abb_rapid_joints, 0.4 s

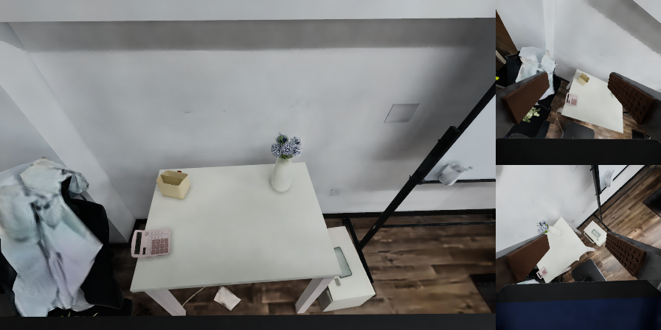R joints 100 -42 -146 -56 -144 -83, 249 -505 721, 57 3 -82, -51 -78 -38, 75. L joints -93 -67 -144 102 -130 148, 320 528 709, 77 1 -64, 31 -89 34, 75. Torso joints 357. Base. Camera 23 -1 963, 69 -1 -73, -1 -100 0
T_ROB_R: MoveAbsJ [99.6,-42.1,-146.4,-55.6,-144.3,-82.7], vmax, fine, tool0;
T_ROB_R: g_MoveTo 75.1;
T_ROB_L: MoveAbsJ [-93.2,-66.9,-144.3,102.2,-129.9,147.7], vmax, fine, tool0;
T_ROB_L: g_MoveTo 75.4;
Set_torso [357.0];
Set_base [0.0,0.0,0.0];

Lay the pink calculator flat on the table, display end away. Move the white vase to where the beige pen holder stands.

Set_base [20.6,-3.4,-0.3];
